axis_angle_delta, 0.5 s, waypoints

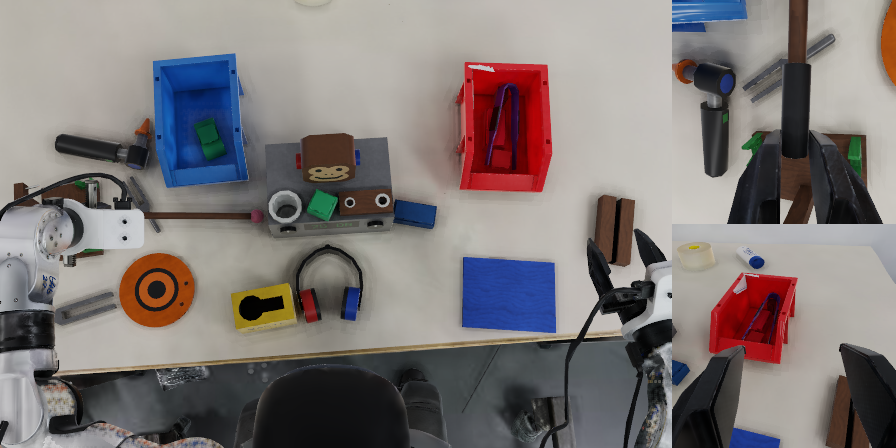R 258 -328 182, 95 16 -26, 16 -99 -2, 52. L 332 302 78, 39 -12 -91, -92 6 -40, 14. Camera 89 -1 922, 26 0 -97, -2 -100 0

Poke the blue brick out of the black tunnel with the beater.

right position: 0.0 0.0 0.0; gripper: 5.2
left position: -0.9 0.8 0.2; rotation: -0.70 -0.17 0.69 28.6; gripper: 0.0
